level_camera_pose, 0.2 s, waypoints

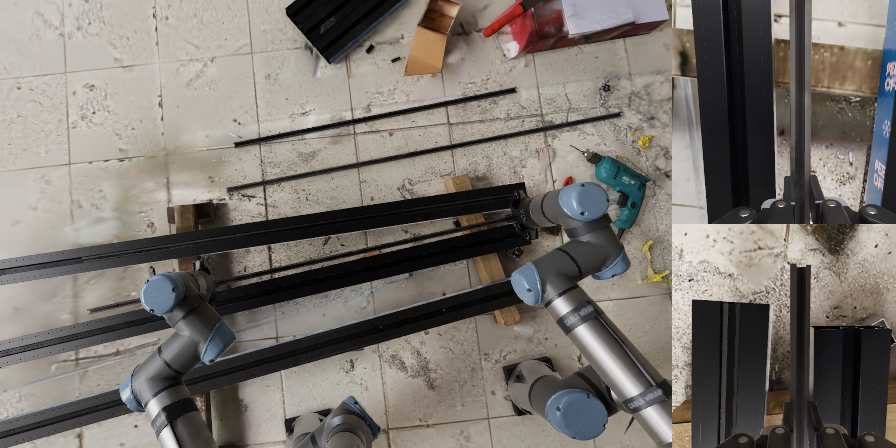R 474 1050 113, -2 100 0, 22 0 -98, 14. L -323 1031 -63, -1 100 -1, -22 0 98, 14. Camera 1198, 0 100 9, 100 0 0
R618763278498600500522500402014 L419758234499600499478500598014

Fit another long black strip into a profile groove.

R615762273498600500522500403000 L416758229499600499478501598000
